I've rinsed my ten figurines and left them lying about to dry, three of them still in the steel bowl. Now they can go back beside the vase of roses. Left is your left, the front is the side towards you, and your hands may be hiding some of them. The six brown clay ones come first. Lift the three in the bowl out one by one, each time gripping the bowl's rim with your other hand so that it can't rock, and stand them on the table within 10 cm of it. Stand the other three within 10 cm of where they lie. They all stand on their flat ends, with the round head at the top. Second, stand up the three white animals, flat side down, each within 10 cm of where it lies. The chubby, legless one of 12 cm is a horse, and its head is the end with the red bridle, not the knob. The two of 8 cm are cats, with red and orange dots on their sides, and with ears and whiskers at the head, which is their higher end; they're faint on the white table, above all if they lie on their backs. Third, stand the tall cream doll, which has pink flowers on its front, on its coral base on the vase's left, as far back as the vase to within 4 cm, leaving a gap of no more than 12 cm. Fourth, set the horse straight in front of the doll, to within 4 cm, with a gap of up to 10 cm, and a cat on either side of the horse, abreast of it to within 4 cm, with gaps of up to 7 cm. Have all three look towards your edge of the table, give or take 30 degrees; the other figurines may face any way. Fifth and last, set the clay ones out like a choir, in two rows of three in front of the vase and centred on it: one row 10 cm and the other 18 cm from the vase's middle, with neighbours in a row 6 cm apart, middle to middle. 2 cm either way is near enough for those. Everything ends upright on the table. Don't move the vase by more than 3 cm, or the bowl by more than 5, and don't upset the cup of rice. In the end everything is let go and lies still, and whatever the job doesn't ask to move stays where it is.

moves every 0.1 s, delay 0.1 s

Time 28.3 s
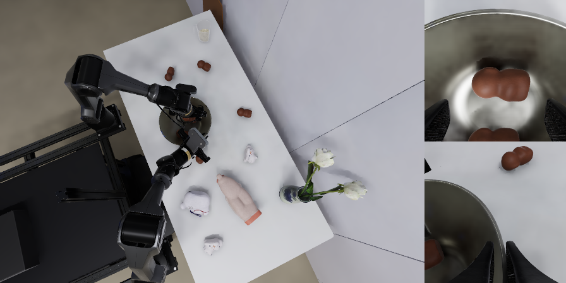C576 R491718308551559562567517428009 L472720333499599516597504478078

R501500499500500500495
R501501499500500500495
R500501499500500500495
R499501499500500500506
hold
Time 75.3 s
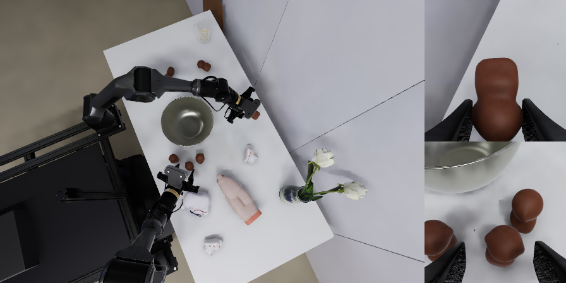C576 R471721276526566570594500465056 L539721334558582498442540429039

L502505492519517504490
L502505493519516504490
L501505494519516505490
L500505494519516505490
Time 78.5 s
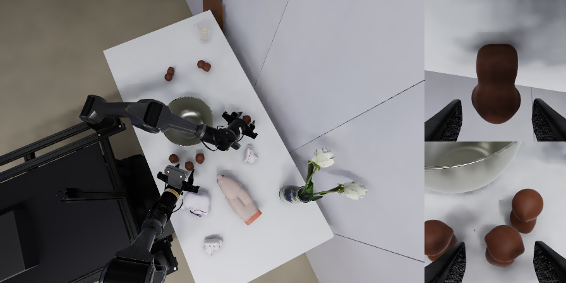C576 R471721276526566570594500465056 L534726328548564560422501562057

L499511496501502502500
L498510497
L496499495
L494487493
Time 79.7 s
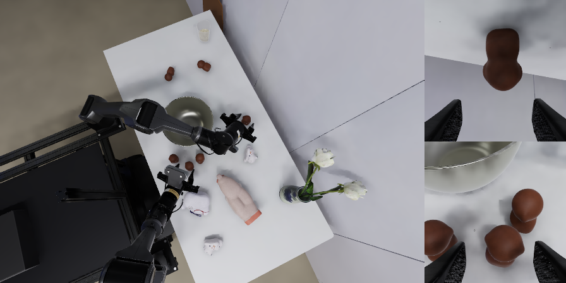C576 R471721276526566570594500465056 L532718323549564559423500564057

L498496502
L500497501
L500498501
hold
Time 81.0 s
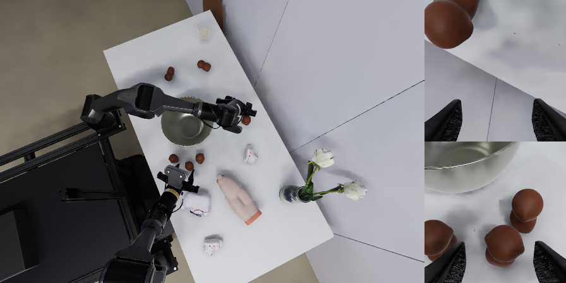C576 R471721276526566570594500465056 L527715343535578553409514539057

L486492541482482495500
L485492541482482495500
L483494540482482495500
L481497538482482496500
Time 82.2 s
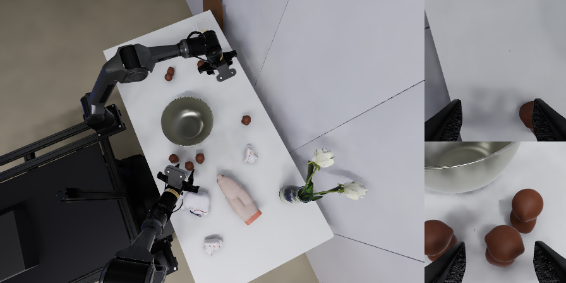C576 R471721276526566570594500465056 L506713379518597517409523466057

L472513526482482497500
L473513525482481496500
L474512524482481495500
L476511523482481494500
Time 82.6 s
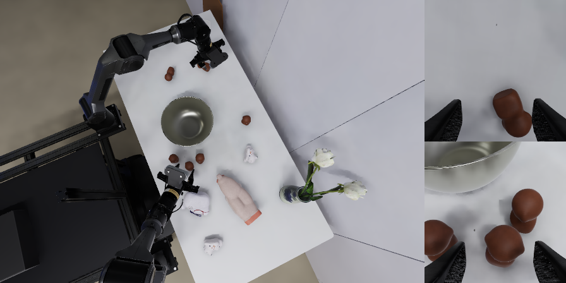C576 R471721276526566570594500465056 L496717389519598502419517444057

L485506515488487495500
L488505513490488495500
L488505513491489495500
L489505513490488495500
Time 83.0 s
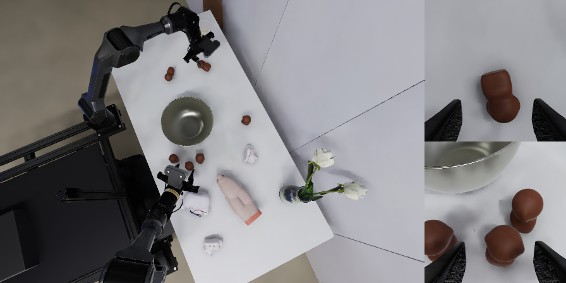C576 R471721276526566570594500465056 L490719394523597491430510429057

L492503511493491496500
L493503510495492496500
L494504508495493497500
L495504508495493497500
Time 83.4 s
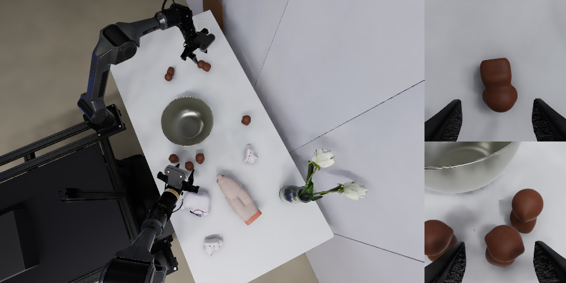C576 R471721276526566570594500465056 L486720398528595485437506422057

L496503508496493497500
L495504509496493497500
L495505508496493497500
L496504508496493497500
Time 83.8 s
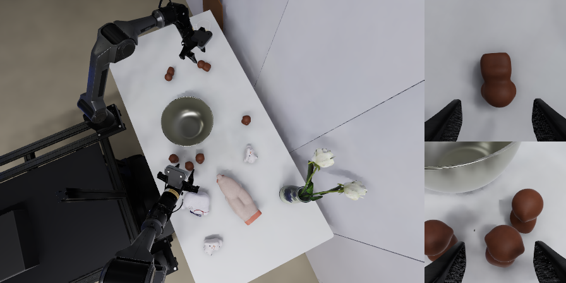C576 R471721276526566570594500465056 L485720399531593483442504418057

L498504507498495498500
L500503505499497498500
L501503503
L501504503
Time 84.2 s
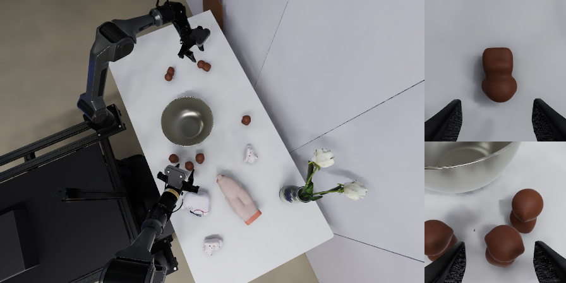C576 R471721276526566570594500465056 L484720401533593481445503416057

L501504503
L501504503
L501503503
L500503502
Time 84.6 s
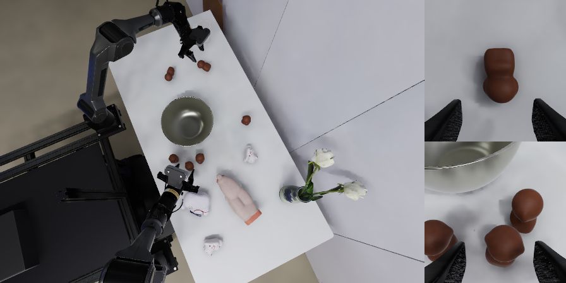C576 R471721276526566570594500465056 L484720401534592482446503416057

L500503501
L500503500
L500503500
L500502499
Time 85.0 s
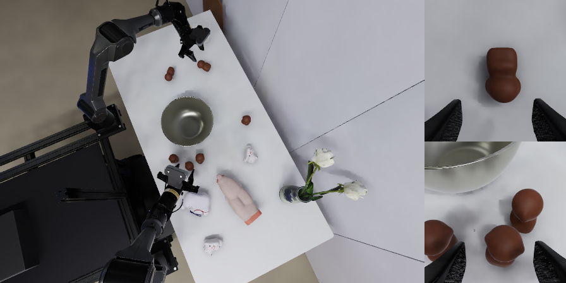C576 R471721276526566570594500465056 L484721401534592482446504416057

hold
hold
hold
L500511497497501494510
L499523494493502488510
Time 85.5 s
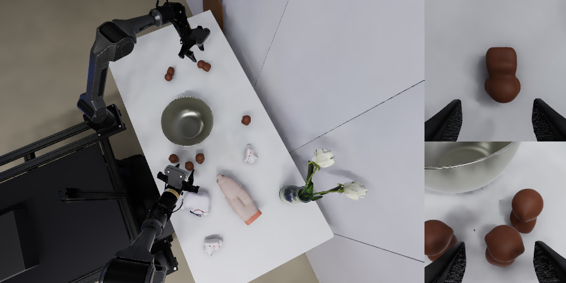C576 R471721276526566570594500465056 L484721401535592481446503416060

L502529494494502488505
L506530495496501490500
L510523496499500494500
L511518496
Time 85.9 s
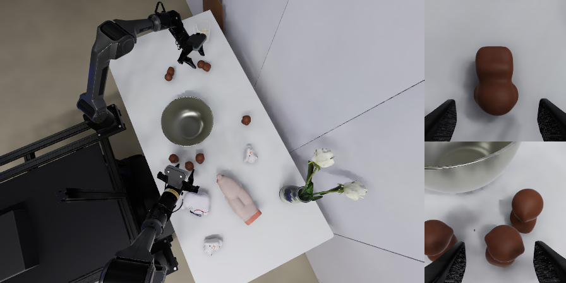C576 R471721276526566570594500465056 L484730400545586475447504416067

L509512496
L508509494
L506505495500501500490
L504502496500501500490
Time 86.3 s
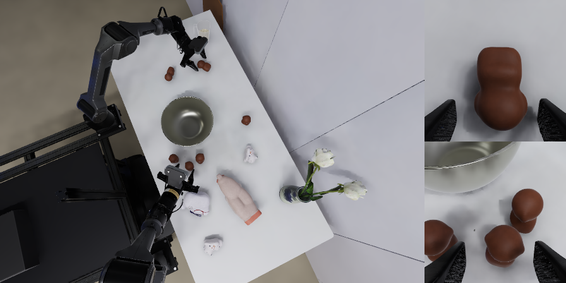C576 R471721276526566570594500465056 L486735399547585476448505415065

L503500496500501500495
L503499497
L503499497
L503499496
L502499497500501500460
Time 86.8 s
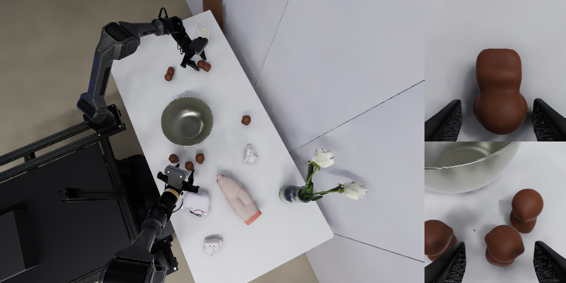C576 R471721276526566570594500465056 L486735399547585476448505415057

L502500498500501500460
L501499500500501500460
L500499500500501500460
L500499500500501500460
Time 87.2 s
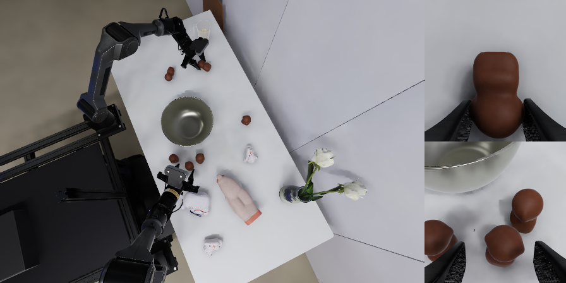C576 R471721276526566570594500465056 L487735399547585476447505415041

L500500500500501500460
L500484499
L500469499
L499472499
L500477500
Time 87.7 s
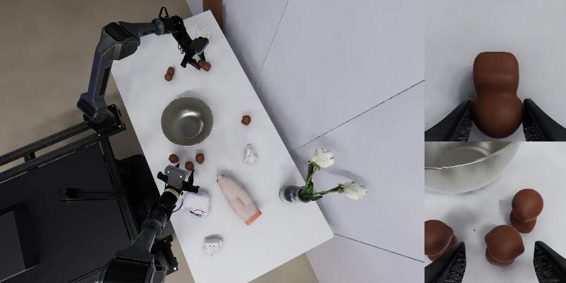C576 R471721276526566570594500465056 L487733398546585475446504416041

L501486501
L500491501
L500491501
L500492501
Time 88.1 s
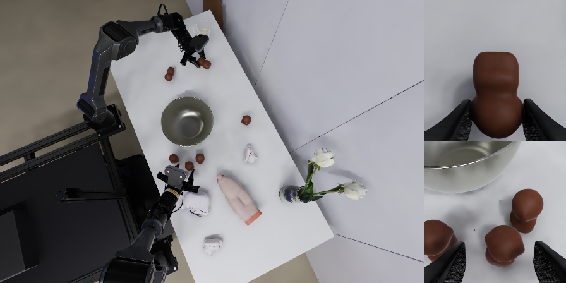C576 R471721276526566570594500465056 L487730398546585475446504416041

L500493501
L500494501
L500497501
hold
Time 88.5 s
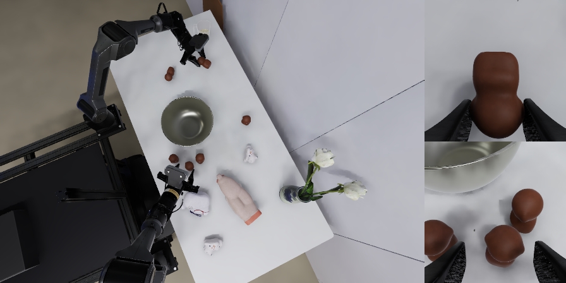C576 R471721276526566570594500465056 L487728398546585475446505416041

hold
hold
L503497500506503504490
L506494500512506507490
L509491500517509509490
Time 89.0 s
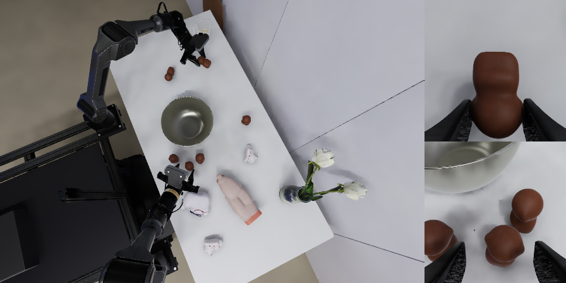C576 R471721276526566570594500465056 L487728399545586476446505416041

L511490500520510510490
L511490503521509510490
L511489505522508509490
L511489507522508509490
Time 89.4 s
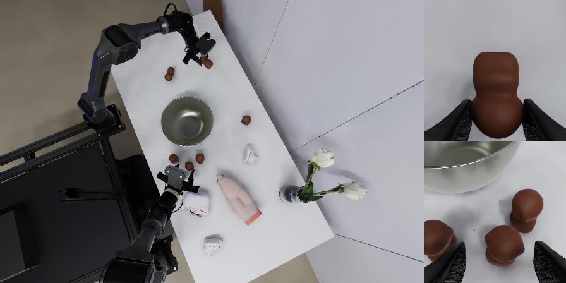C576 R471721276526566570594500465056 L489725397532594488435513425041

L512489508522508508490
L512489508522508508490
L511490508522508508490
L511491507522508508490
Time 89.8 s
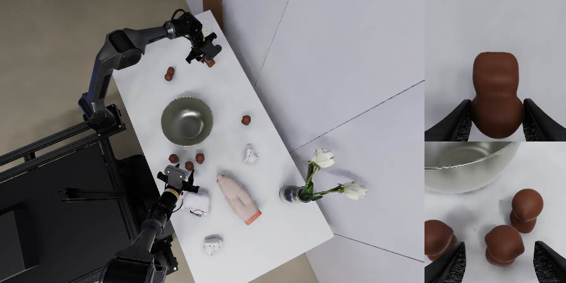C576 R471721276526566570594500465056 L492722399520598510424522438041

L510493507522508508490
L510495506522509509490
L510496506521509509490
L510498506521510509490
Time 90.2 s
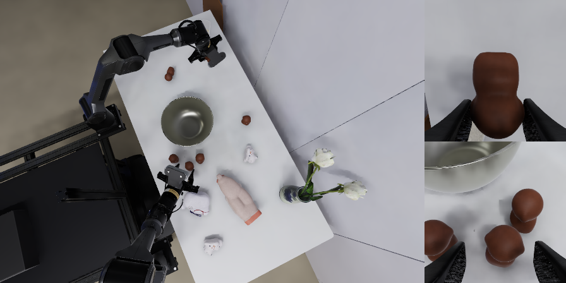C576 R471721276526566570594500465056 L494719400512595530416526451041

L509502505520510510490
L508505504520510512490
L508507504520510512490
L507507503520510513490
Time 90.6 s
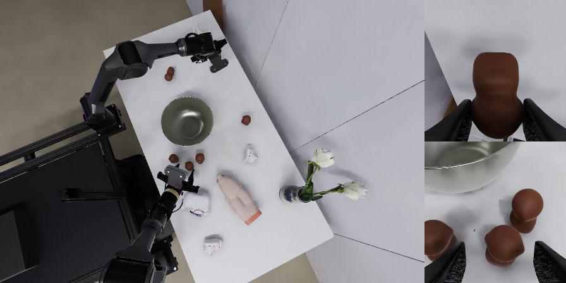C576 R471721276526566570594500465056 L497718401507588548410526465041

L506507502519510513490
L505508501519510514490
L504510501518511515490
L504511500518511515490
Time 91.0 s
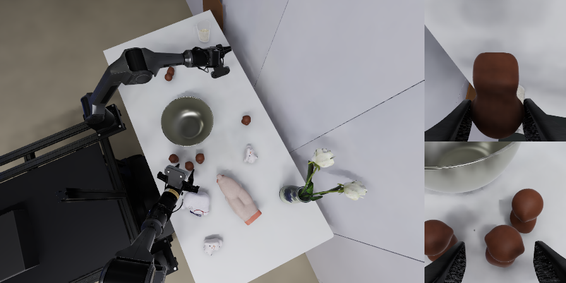C576 R471721276526566570594500465056 L500718402504574567404520482041

L505511499518511515490
L507511497519511514490
L510510495519512514490
L510517495516511512490
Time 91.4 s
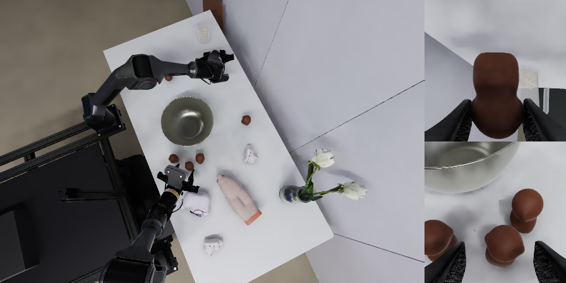C576 R471721276526566570594500465056 L502719402503560580400509497041

L508524495513509510490
L504527497508506507490
L500527499505503505490
L499520499502502504520
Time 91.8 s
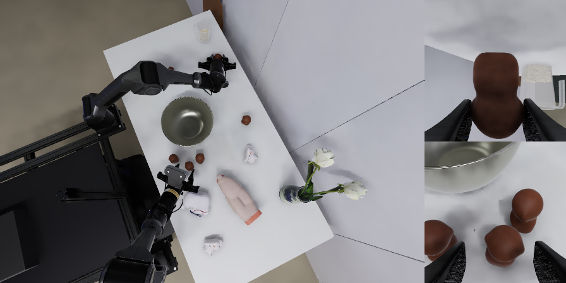C576 R471721276526566570594500465056 L505723401506550586400502506041

L499514499501502503520
L499510499501502503517
L499509498501502503500
L499510498500502503500
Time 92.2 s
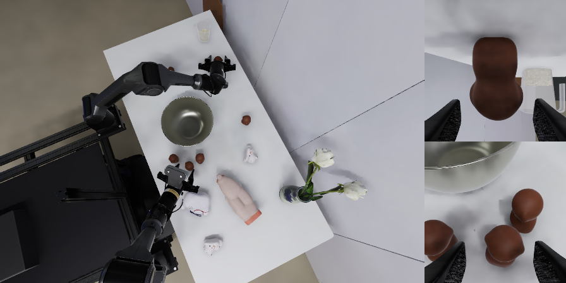C576 R471721276526566570594500465056 L505726401506549587400502506059

L498511498500502503500
L499510498500501503500
L499500493
L500488488
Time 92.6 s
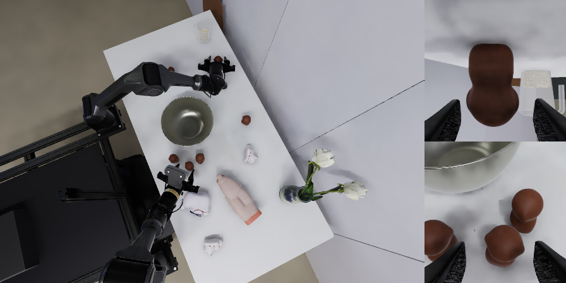C576 R471721276526566570594500465056 L504727401506548587400500507059

L499474482
L497462478
L496468485
L496479493
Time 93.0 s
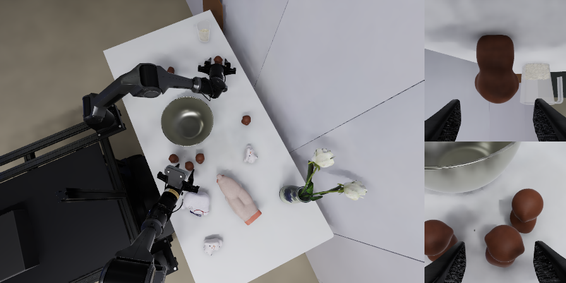C576 R471721276526566570594500465056 L505721395507548587400499509059

L496491499
L496495501
L496495501
L496495501
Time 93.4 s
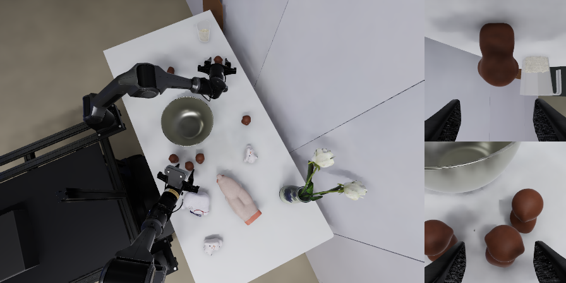C576 R471721276526566570594500465056 L504719394507548587400499509059

L497495501
L498496501
L499497501
hold
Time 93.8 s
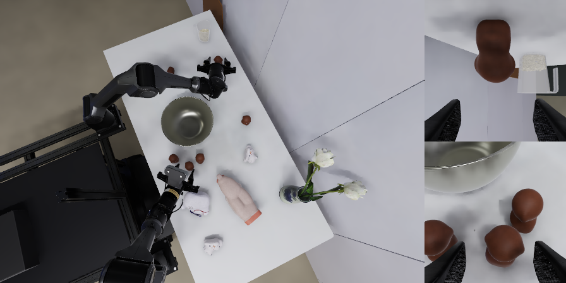C576 R471721276526566570594500465056 L504718394506548587400499508059

hold
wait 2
L488498503493502503500
L475496505487504505500
L467495504483506506500
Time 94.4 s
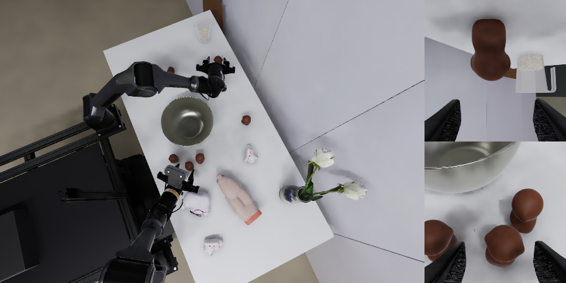C576 R471721276526566570594500465056 L501717394506551586400497508059

L465496504482507505500
L465499500483508505500
L466501496484509504500
L466504494486509504500
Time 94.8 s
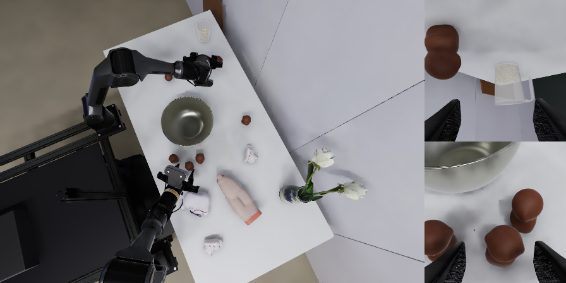C576 R471721276526566570594500465056 L488714395505567574401492514059

L466506493487509504500
L466508492488509505500
L467510491489509506500
L467511489489508506500
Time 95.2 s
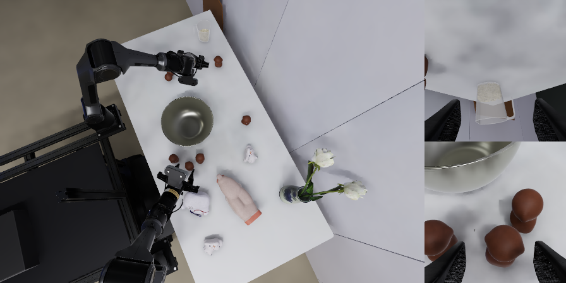C576 R471721276526566570594500465056 L476715393506576565403488522059

L467512488490508505500
L468512487490508505500
L468512486490508505500
L471511486491507504500
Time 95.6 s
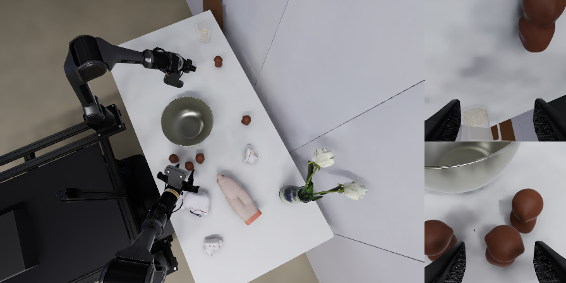C576 R471721276526566570594500465056 L461718389503584554407482532059

L476510487492506503500
L481509489493505502500
L490506493495504500500
L493505494496503499500
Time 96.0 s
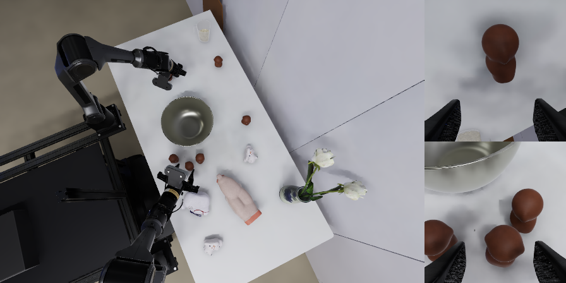C576 R471721276526566570594500465056 L451720385500589546410480539059

L494504494497503499500
L494505494497503500500
L495505495497502500500
L496504496497502499500
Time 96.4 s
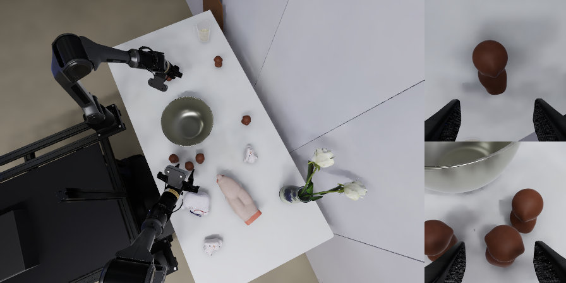C576 R471721276526566570594500465056 L448721383500590544411480542059

L496504496498502499500
L496504496498502499500
L497504496
L499503498
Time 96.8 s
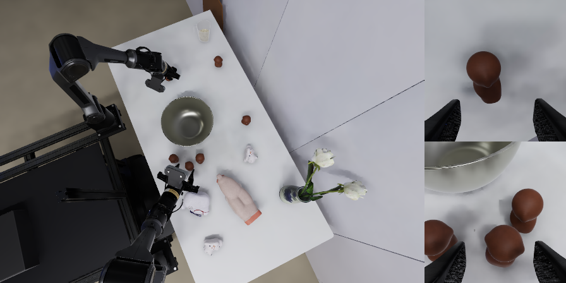C576 R471721276526566570594500465056 L446722382499591542412480543059

L502502499
L503502500
L503502500
L504502500
L504502499
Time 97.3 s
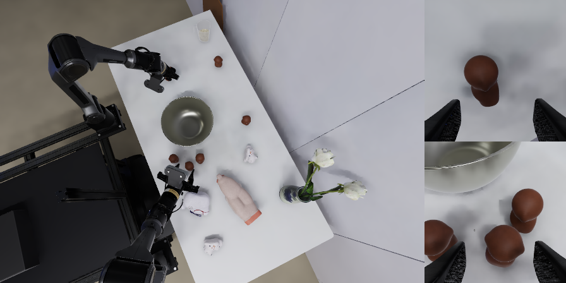C576 R471721276526566570594500465056 L445722382500591541412480543059

L503502500
hold
hold
hold
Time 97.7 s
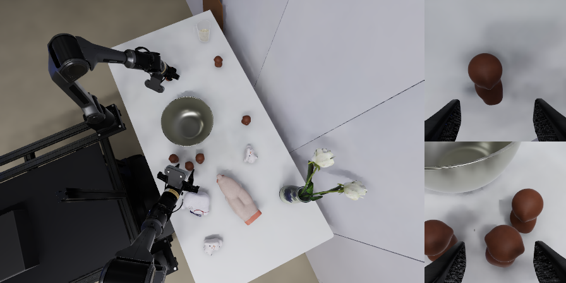C576 R471721276526566570594500465056 L446722382502591541412482544059

hold
L499509497501496495500
L499518494502491489500
L502525495501490487500
L505528497500492488500
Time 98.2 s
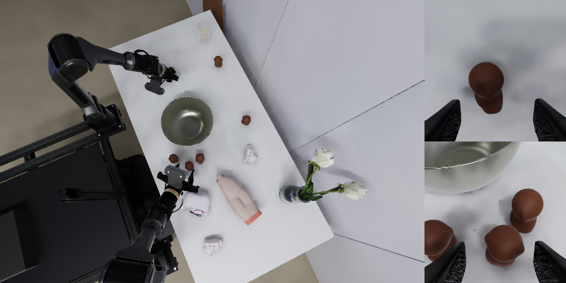C576 R471721276526566570594500465056 L445726381505591542409487539059

L506527502500496492500
L505525505499498496500
L504518507
L502513506
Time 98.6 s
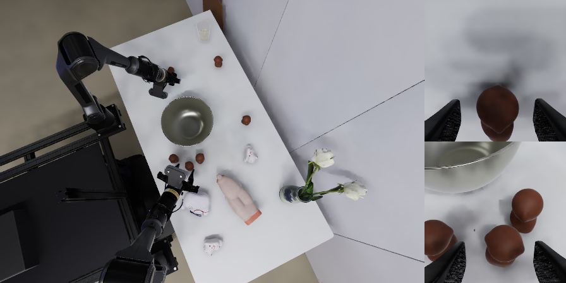C576 R471721276526566570594500465056 L447734381511590542406496534059

L502507504500500500491
L503503503500500499491
L503501503500500499495
L503501502
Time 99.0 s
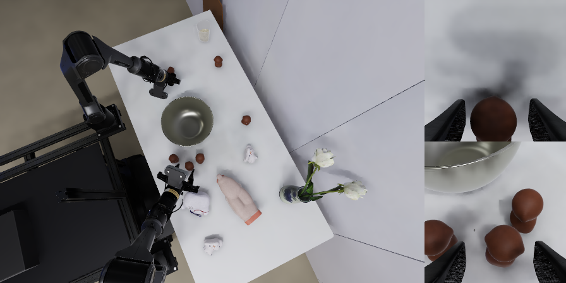C576 R471721276526566570594500465056 L446736381510591541406495534051

L503501502
L503500502
L503500502501501500460
L503499502501501500460
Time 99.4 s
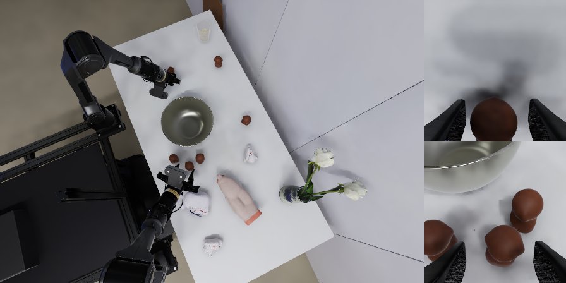C576 R471721276526566570594500465056 L446737382510591541406495534044

L502500501500500500463
L501500500500500500465
L501500499500500500465
L500500499500500500465
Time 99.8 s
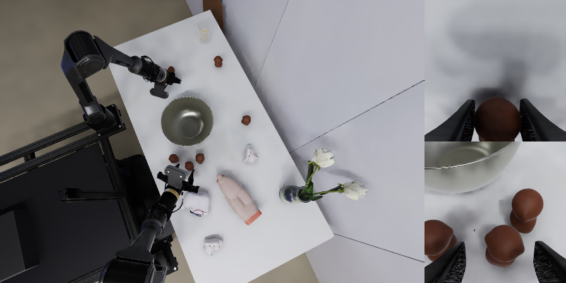C576 R471721276526566570594500465056 L447737382511590541406495535035

L500485500
L500470500
L500472500
L498481501
L497491501
